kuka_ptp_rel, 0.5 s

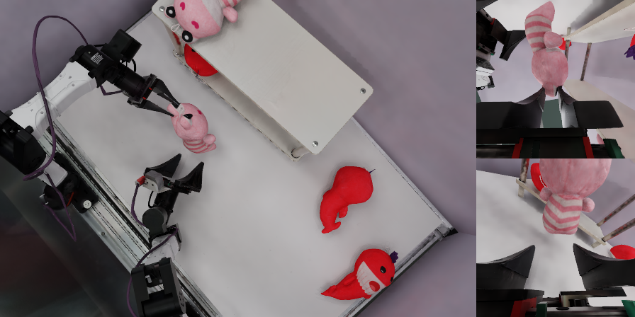R joints 65 131 54 79 36 -31, 321 105 78, 88 48 2, 41 -77 49, 84. L joints 12 104 84 -61 59 -104, 389 219 223, 24 -83 -51, 94 32 -7, 27. Camera 394 -41 1191, 4 5 -100, 75 -66 0

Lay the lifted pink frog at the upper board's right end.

R: PTP_REL {A1 2.16, A2 -7.03, A3 -12.04, A4 2.13, A5 6.98, A6 3.64}
L: PTP_REL {A1 -3.91, A2 -11.58, A3 -4.02, A4 8.57, A5 -3.78, A6 -3.55}
L: GRIP(0.0)
